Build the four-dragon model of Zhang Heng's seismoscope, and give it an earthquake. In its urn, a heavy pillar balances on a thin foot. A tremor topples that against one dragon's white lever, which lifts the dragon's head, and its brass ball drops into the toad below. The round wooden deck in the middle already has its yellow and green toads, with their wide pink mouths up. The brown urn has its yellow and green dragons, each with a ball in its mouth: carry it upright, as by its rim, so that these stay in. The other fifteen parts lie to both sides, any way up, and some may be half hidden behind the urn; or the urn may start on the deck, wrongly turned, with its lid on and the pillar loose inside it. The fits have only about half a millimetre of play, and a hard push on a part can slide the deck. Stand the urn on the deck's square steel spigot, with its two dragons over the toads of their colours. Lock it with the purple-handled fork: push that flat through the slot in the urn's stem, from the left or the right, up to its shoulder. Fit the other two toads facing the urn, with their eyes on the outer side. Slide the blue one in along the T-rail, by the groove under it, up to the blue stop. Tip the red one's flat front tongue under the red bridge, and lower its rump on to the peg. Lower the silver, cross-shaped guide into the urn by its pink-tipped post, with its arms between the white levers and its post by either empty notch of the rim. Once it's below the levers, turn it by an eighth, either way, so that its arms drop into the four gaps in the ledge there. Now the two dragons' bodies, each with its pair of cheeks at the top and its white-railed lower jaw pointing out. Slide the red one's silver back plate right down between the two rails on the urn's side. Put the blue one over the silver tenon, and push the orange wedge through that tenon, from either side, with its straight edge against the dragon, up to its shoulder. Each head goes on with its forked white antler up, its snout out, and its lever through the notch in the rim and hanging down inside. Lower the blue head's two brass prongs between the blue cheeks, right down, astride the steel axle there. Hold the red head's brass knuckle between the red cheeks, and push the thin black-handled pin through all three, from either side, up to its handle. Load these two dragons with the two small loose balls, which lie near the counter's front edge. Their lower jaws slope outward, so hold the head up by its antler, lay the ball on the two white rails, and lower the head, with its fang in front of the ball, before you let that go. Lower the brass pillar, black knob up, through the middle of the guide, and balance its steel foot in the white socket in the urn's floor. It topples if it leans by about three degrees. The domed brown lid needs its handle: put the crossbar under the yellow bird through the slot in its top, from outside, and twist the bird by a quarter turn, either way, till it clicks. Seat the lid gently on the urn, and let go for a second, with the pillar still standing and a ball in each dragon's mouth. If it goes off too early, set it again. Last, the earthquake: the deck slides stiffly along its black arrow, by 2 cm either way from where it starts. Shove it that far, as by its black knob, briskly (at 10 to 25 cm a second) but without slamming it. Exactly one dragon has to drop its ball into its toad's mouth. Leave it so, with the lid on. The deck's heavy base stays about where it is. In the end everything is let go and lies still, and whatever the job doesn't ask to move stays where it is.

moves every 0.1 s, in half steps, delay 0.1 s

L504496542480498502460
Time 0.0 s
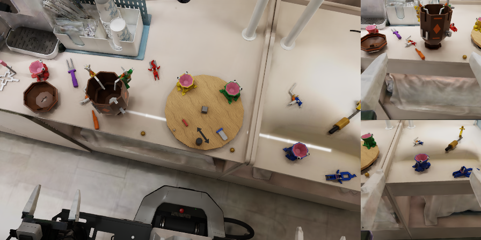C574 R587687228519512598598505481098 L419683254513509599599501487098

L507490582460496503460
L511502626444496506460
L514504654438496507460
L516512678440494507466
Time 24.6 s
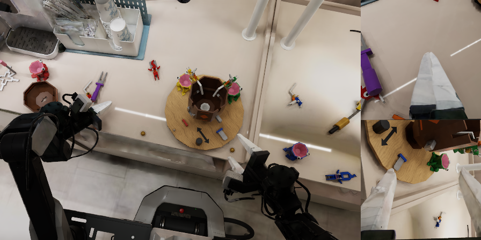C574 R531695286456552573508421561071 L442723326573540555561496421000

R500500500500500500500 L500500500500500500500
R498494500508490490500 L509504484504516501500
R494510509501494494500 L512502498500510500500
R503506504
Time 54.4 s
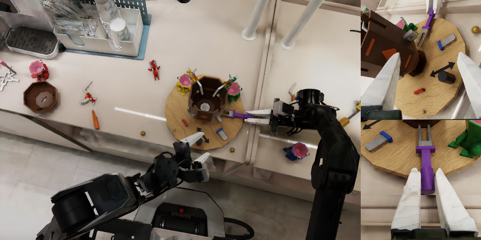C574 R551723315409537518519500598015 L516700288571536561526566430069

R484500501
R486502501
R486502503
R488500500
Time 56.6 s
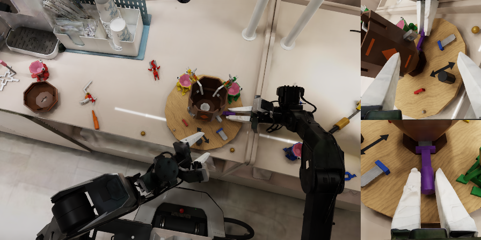C574 R537723317409536518519500598015 L516700288571536561526566430069

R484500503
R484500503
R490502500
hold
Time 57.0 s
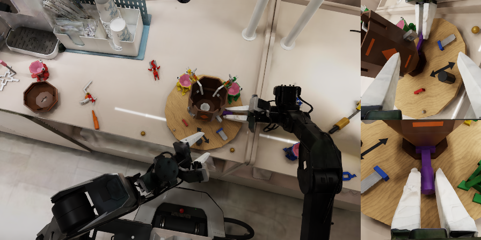C574 R535723318409537518519500598015 L516700288571536561526566430069

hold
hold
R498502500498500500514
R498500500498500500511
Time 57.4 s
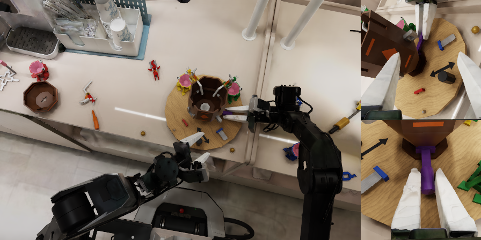C574 R535723318409537518519500598016 L516700288571536561526566430069

R498500500500500500509
hold
R504502501
hold
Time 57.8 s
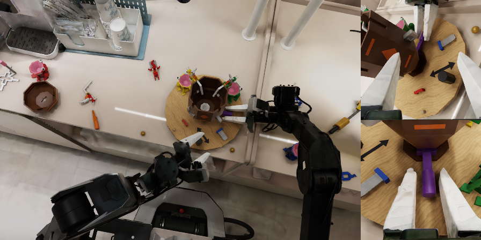C574 R534723318409537517519500598024 L516700288571536561526566430069

R534490498
R562478495
R589474486497514496500
R609478476491526494500
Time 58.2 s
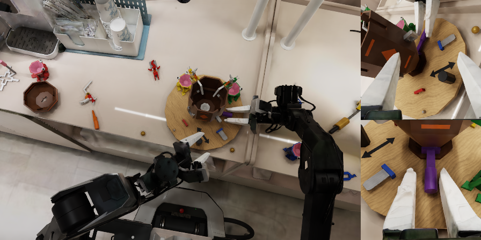C574 R540720315409537517518500598025 L516700288571536561526566430069

R629480448488542488540
R641484427485556482540
R652486407484566481533
R656488396484572481514
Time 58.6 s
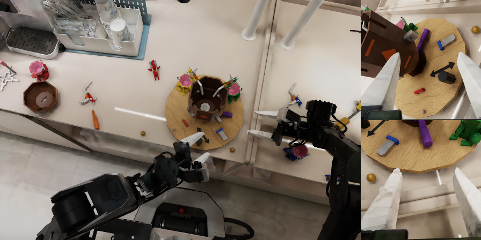C574 R562717305422549539547505588066 L516700288571536561526566430069

R656490388487578482505
R650490387489580482500
R625496396491570483500
R607500407493562485500
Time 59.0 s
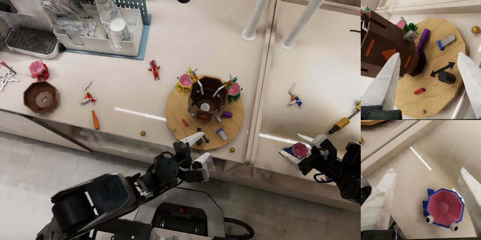C574 R589715287455561566584502555071 L516700288571536561526566430069

R562514450494538491500
R524526485497520496500
R507520503500508500500
R501514496
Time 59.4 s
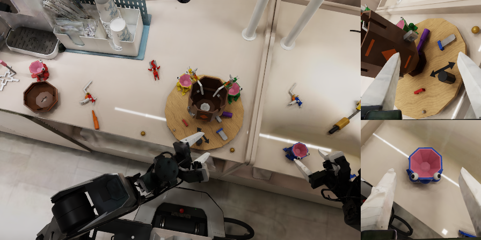C574 R597718282471563572592499538071 L516700288571536561526566430069

R499506496
hold
R502502498
R501502496
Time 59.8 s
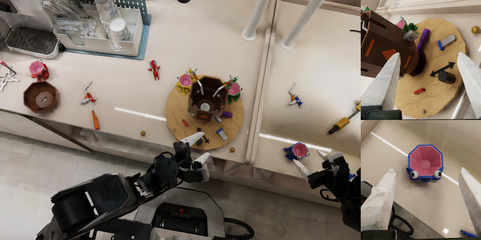C574 R597718281471563572592499538071 L516700288571536561526566430069

hold
hold
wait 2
R495514517
R488528533498502498500
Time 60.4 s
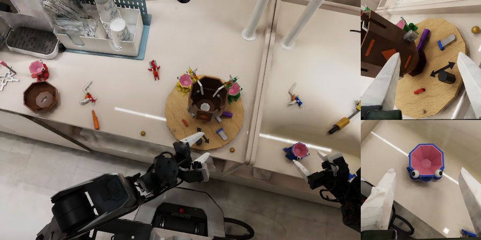C574 R597719282472563572593499537071 L516700288571536561526566430069

R484532533
R481522530
R487516529
R485516529
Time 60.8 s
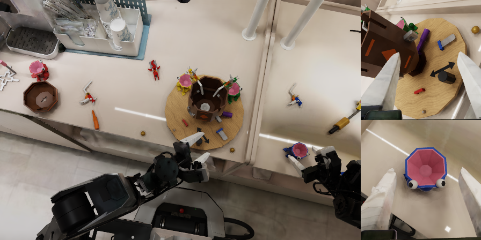C574 R595724287472565571593500536071 L516700288571536561526566430069

R489510518
R492502510
R495496507
R495496507
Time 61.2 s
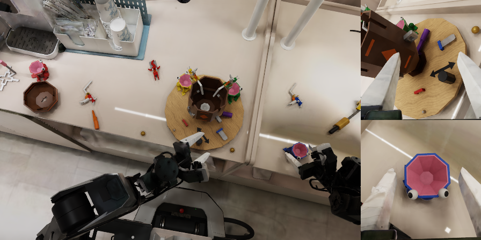C574 R595726288472565571593500536071 L516700288571536561526566430069

R495496505
R495496505
R497498505
hold
hold
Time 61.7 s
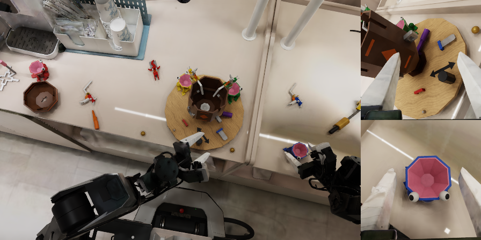C574 R594726289472565571593500537071 L516700288571536561526566430069

hold
hold
R500500500500500500460
R500500500500500500460
R500500500500500500460
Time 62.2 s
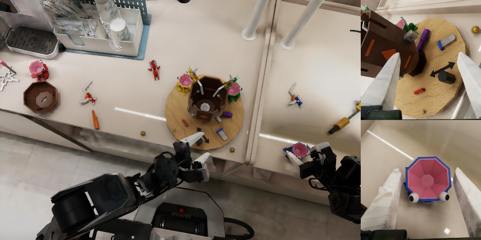C574 R594726289472565571593500537049 L516700288571536561526566430069

R500500500500500500460
R500500500500500500460
R500500500500500500460
hold
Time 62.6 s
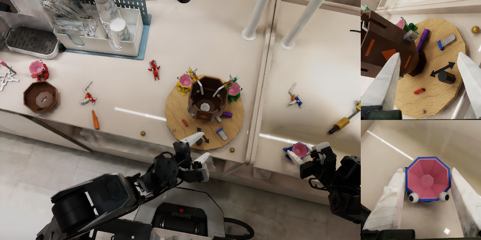C574 R594726289472565571593500537050 L516700288571536561526566430069

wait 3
R500484500 L495496505479496488500
R500470500 L487492508459494475500
R494460499 L477488518445490467500
R490456502 L475486521438488463500
R446458494502494500490 L474490523434488463500
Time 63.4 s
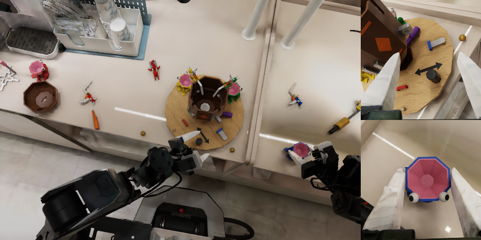C574 R593721288472565570593500537050 L513700289577541549541528413069

R406458487500490500490 L474492523434488463500
R371456483500484500490 L472492523432488464500
R362458480500482500490 L474496523433488466500
R356468490502480500490 L474494523435488467500
